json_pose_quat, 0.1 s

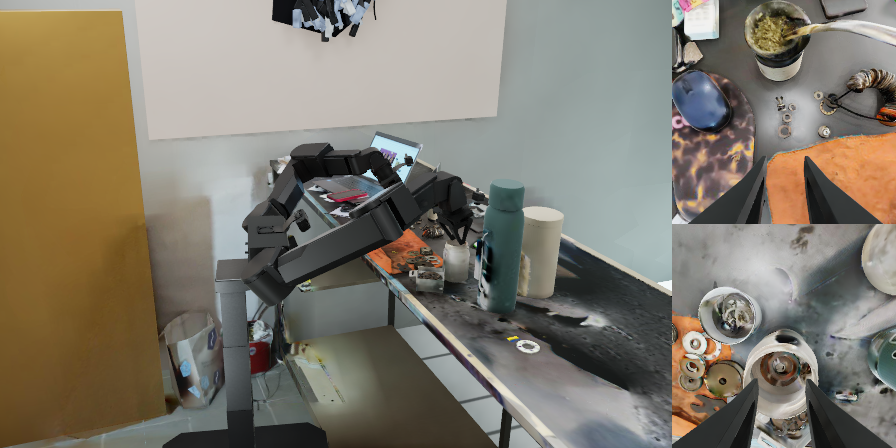R 628 -164 120, 26 10 -96, 33 -94 -1, 37. L 574 297 102, 56 0 -83, 0 -100 0, 29. Base. Camera 79 -1732 756, 12 93 -34, 99 -13 0
{"right": {"position": [0.628, -0.164, 0.120], "rotation": [0.027, -0.976, -0.167, -0.137], "gripper": 0.037}, "left": {"position": [0.574, 0.297, 0.102], "rotation": [0.002, -0.955, -0.002, -0.295], "gripper": 0.029}, "base": [0.000, 0.000, 0.000]}

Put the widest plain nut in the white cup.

{"right": {"position": [0.629, -0.169, 0.124], "rotation": [0.029, -0.978, -0.164, -0.129], "gripper": 0.036}, "left": {"position": [0.584, 0.296, 0.075], "rotation": [0.000, -0.964, -0.002, -0.266]}}
